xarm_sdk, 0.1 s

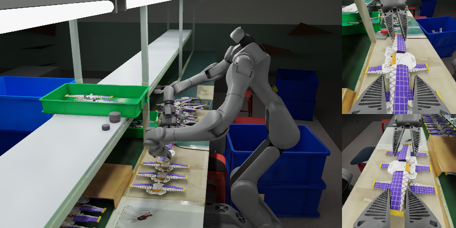R 394 -82 145, -10 67 -74, 99 10 -5, 40. L 403 93 134, -3 -73 -68, -100 6 -2, 78. Camera 104 1778 1013, 14 -93 -34, -99 -15 0
right.set_servo_cartesian([393.9, -81.6, 144.6, -176.2, -42.5, 93.2])
right.set_gripper_position(283)
left.set_servo_cartesian([402.6, 93.1, 134.1, -177.9, -47.0, -94.9])
left.set_gripper_position(550)

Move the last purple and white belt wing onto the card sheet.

right.set_servo_cartesian([393.9, -81.6, 144.6, -176.2, -42.5, 93.1])
right.set_gripper_position(0)
left.set_servo_cartesian([402.7, 93.1, 134.1, -177.8, -46.9, -94.9])
left.set_gripper_position(542)
